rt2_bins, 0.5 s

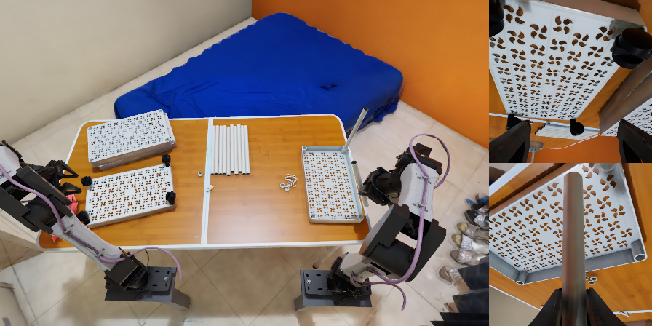R 259 -402 163, 26 28 -92, -87 49 -10, 15. L 277 555 150, 25 -43 -87, 87 49 1, 61. Camera -137 -37 947, 53 2 -85, 2 -100 -1

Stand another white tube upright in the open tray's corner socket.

0 123 124 116 131 130 118 255 128 128 128 128 128 128 80
